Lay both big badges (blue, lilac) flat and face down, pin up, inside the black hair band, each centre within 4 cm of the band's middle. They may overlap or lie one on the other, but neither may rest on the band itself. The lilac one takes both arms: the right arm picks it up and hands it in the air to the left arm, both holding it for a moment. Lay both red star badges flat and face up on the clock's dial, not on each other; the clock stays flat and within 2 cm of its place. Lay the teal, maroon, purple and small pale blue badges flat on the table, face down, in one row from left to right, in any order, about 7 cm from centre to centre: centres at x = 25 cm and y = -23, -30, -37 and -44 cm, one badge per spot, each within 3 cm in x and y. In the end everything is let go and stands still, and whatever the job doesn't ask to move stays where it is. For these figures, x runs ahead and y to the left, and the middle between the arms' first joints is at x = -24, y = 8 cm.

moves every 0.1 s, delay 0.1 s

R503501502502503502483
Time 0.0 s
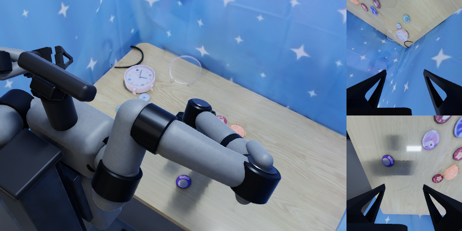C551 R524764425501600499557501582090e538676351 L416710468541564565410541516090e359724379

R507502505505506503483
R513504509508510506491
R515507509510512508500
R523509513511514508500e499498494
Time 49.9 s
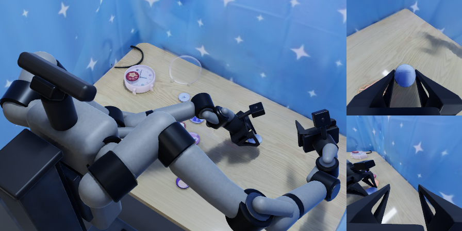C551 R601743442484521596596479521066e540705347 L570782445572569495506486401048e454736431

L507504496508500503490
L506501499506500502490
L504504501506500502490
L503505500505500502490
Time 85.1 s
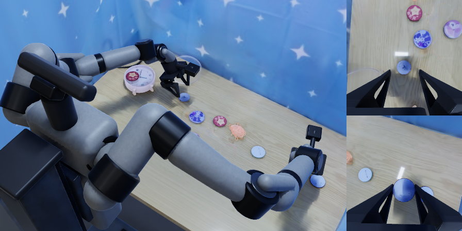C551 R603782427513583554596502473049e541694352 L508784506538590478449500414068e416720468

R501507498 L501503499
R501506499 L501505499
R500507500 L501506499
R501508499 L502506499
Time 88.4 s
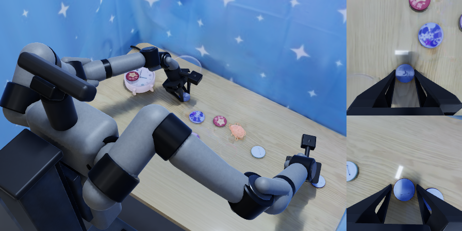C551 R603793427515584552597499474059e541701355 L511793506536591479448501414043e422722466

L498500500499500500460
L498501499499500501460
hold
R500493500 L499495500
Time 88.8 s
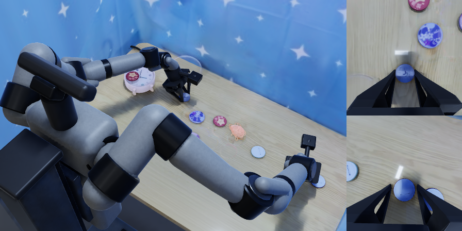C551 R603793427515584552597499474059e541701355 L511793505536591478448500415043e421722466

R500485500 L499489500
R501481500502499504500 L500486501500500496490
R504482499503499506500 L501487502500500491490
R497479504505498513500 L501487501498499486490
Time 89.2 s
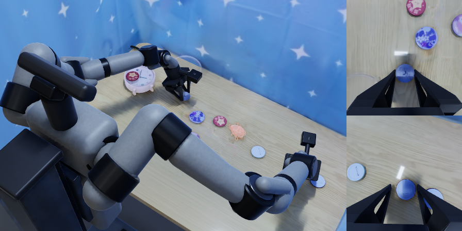C551 R601789427508584554597506476060e541699354 L511789504540588476447501415043e418723466

R494474507506498516500 L500485501497498482490
R488465515508497517515 L501479498497499480490
R481463520509497517515 L503476494497499480490
R474465523508496518509 L505474489497499480490
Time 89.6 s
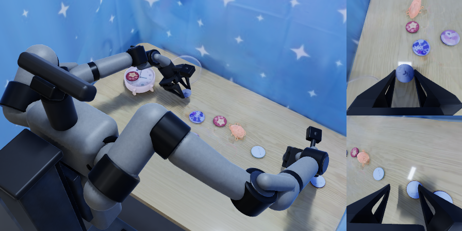C551 R595780431486578561593531482073e542696355 L512782502562573472450510414043e409729464

R471465525508496518500 L506472487497499480490
R471468527508497516500 L506475487497499482490
R471472527507497514500 L505479489498499484490
R475479522506497512500 L504482491498499486490
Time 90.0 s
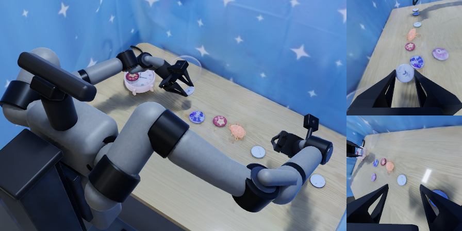C551 R583770439467567566584553488074e542694356 L515773495578554469453518413043e403734459

R476478522506497512500 L505482491498499486490
R474478523506497513500 L507480490498499486490
R475478522506497512500 L507480490498499487490
R475478522507497512500 L508480489498499486490
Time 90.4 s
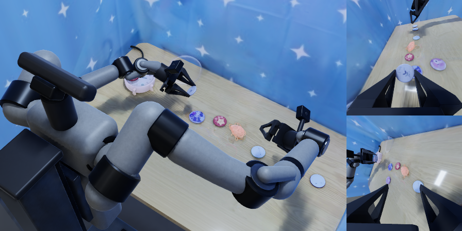C551 R573764446454556569574567495074e542694359 L517767490586539467456522413043e401739455

R473479522507497513500 L509478489498498484490
R474480522506497512500 L509479488498498485490
R473480522506496512500 L509479488498499485490
R472479523507496513500 L510477489497499484490
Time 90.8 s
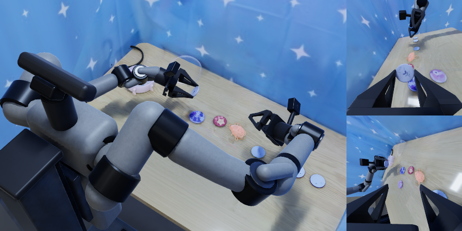C551 R563759454443542571561579503074e542696361 L520761484592521466462527412043e401743450

R474480521506497512500 L510478490497499485490
R474482521506497512500 L510481489497498486490
R472482521506497513500 L510482489497498485490
R472482520506497513500 L510482489497499486490
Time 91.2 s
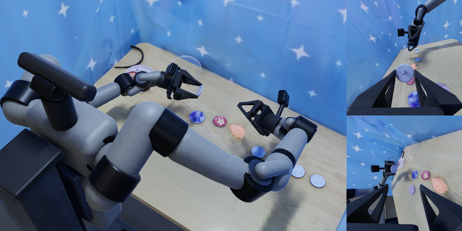C551 R552753462434526571547588511074e542699365 L523754479594501466468531411043e404747445

R474485518506497513500 L511483489497499486490
R475487516506497513500 L511483490497499485490
R477490514505498513500 L510485490497499487490
R486494508502499508500 L507490492498499492490
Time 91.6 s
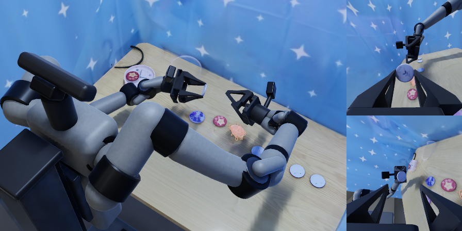C551 R542748468428509569531593520074e541703368 L526750475593483468474533409043e409750440

R490495505503499508500 L507490495498500491490
R491494506504498509500 L507491496498500489490
R489495506504498510500 L508492496498500490490
R490497505502498507500 L506490497498499492490
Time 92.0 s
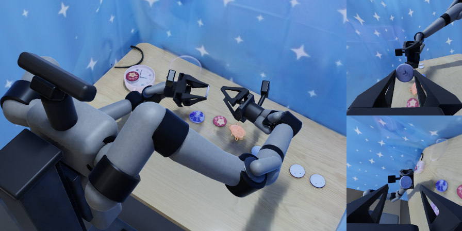C551 R538746471427498568520595525074e540706371 L529749472590472468478533408043e414751438

R494497503502499505500 L505491499498499493490
R497497502502500504500 L503494500499500495490
R497498502501500504500 L503495500499500496490
R496498501501499504500 L503493501500499495490
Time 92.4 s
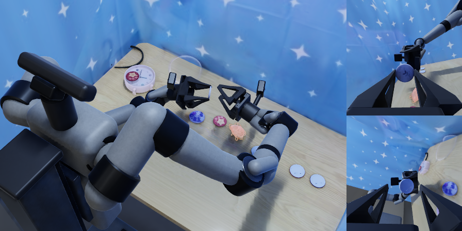C551 R536746471426493567515595526074e539708372 L530748471589466469480533408043e418752436

R495496502502499505500 L504493502500499494490
R495497502502499505500 L504494502499499494490
R497499501501499504500 L503493503499499495490
L502493504
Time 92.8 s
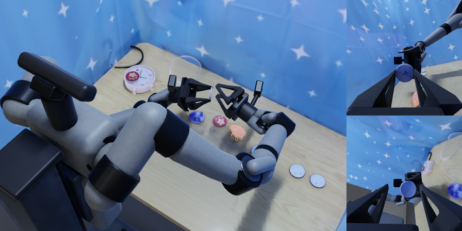C551 R534745472426487566508596528074e538709373 L531747470586460469482533407043e421752435

L501494505
L500495505
L500494504
L500493504
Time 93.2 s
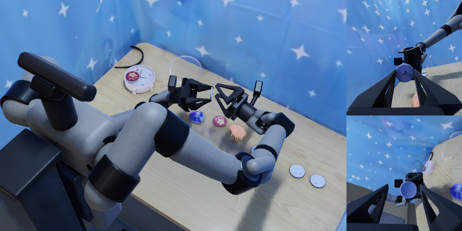C551 R534745472426486566508596529074e538709374 L531748470586459470483532407043e422752435

L501494503
L501496502
L500497501
hold
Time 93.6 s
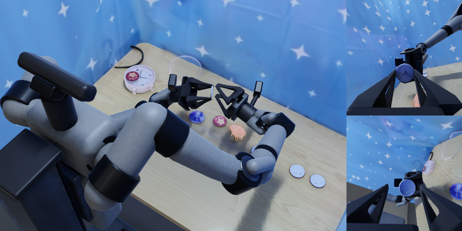C551 R534745472426486566508596528074e538709374 L531747471586459470483533407043e422751435

hold
hold
hold
R492504500
R485507501
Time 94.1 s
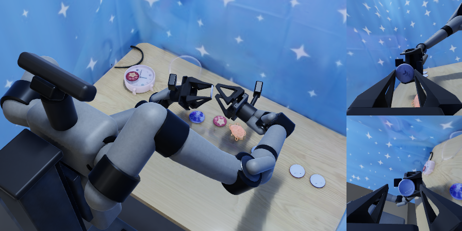C551 R534745472426486565508596528074e538710373 L531746471586459470483533407043e422751435

R485507503
R491506502500501500500
R495503502
R496501502
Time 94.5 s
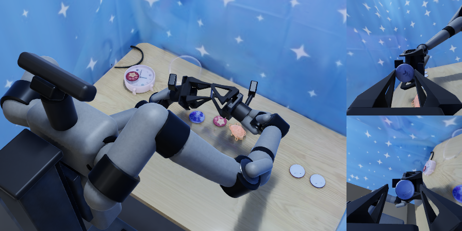C551 R529745474426485565508595530074e538711373 L531746471586459470483533407043e422751435

R498502501
R499502500
R499502500
R499502500
R499502500500501500460
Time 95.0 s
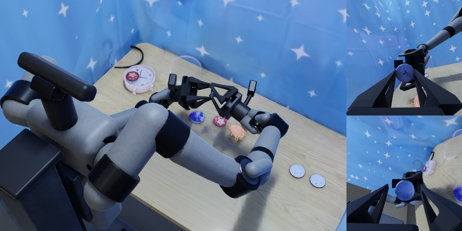C551 R529746474426486566508595530074e538712373 L531746471586459470483533407043e422751435

R499501500499501500460
R500501499499500500460
R500500499500500500460
R501500499500500500460
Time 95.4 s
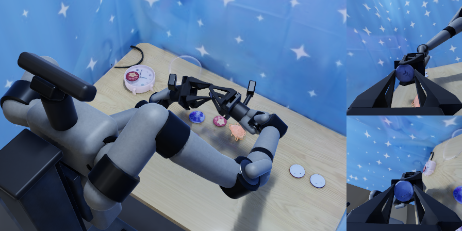C551 R529746474426486566508595529043e538712372 L531746471586458470483533407043e422751435

R501500499500500500460
L500501501500500501519
L500501501500500501519
L500501501500500501518
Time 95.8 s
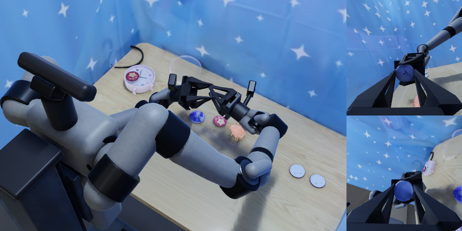C551 R529746474427486566509595529043e538712372 L531746471586459470483533407058e422751435

hold
hold
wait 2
R505499500 L495500501
R511500498 L489500502
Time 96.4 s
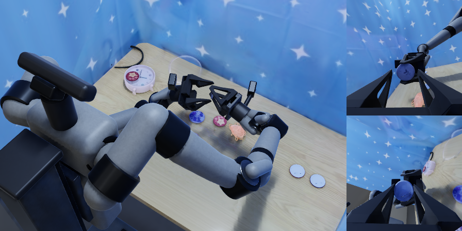C551 R529746473426485566507595530043e538711372 L531746471586459470483533407061e420752436

R512502498498500496490 L489501502502500505500
R510498499498501492490 L492505500504500511500
R515498497496502485490 L493509501506500516500
R520503493494503480490 L494513499506501518500
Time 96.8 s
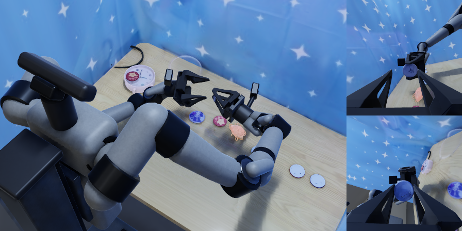C551 R533748472426494567516595525043e539709371 L527746474591471469480535408061e413751438

R527506489494503479490 L499518501506501519509
R529507487494503479490 L505520502507500519509
R531512483493503479490 L511519501507500519505
R532513481494503479490 L512518501506500518500
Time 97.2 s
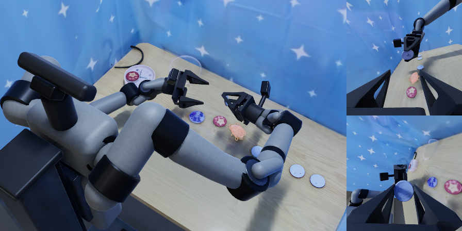C551 R543751467430519569541589517043e541703366 L528754475595500468470535411070e407749442

R522507488496502487490 L508511500503501511500
R521508488496502487490 L508511500503501511500
R526512485495502483490 L511517500504500516500
R522509488496502486490 L509511498503501511500
